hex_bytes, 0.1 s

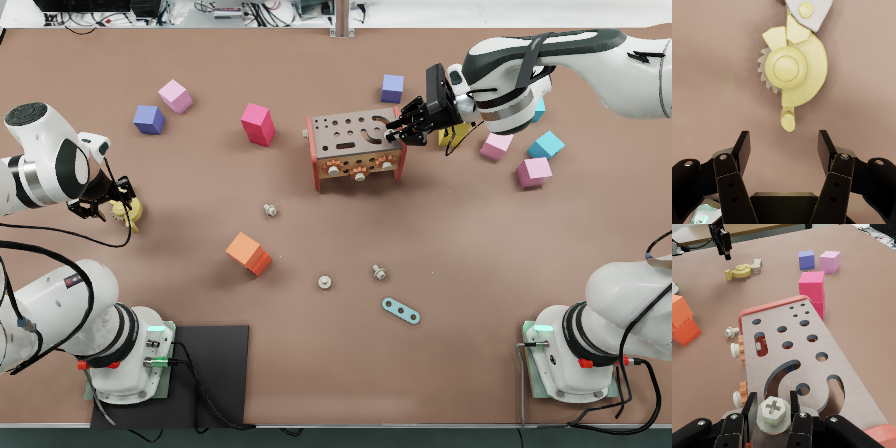R 136 854 560, -81 59 0, 8 12 99, 32. L -555 933 378, -4 99 -13, 86 10 50, 63. Camera 1040, 0 94 35, 100 0 0

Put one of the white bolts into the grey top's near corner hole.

7F77FC7FC7EE82A7DBFE98008008008008008004C1
